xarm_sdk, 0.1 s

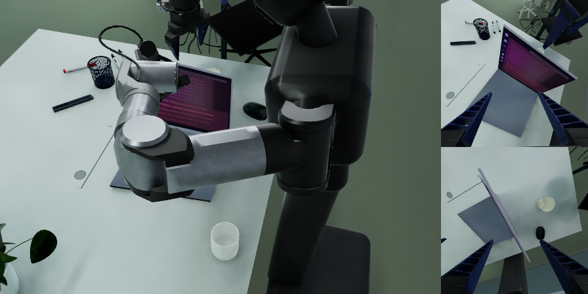R 386 -250 316, 7 0 -100, -42 -91 -2, 103. L 411 -73 287, 24 -65 -72, -84 -52 19, 102. Camera 24 702 1047, 17 -62 -76, -97 -26 0
right.set_servo_cartesian([386.4, -249.6, 316.3, -178.6, -3.6, -25.2])
right.set_gripper_position(847)
left.set_servo_cartesian([411.2, -73.1, 286.9, 165.2, -41.6, -48.4])
left.set_gripper_position(837)

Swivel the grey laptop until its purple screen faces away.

right.set_servo_cartesian([403.8, -253.8, 316.2, -177.1, -2.9, -25.8])
right.set_gripper_position(812)
left.set_servo_cartesian([384.1, -88.8, 281.8, 165.3, -37.5, -44.0])
left.set_gripper_position(812)
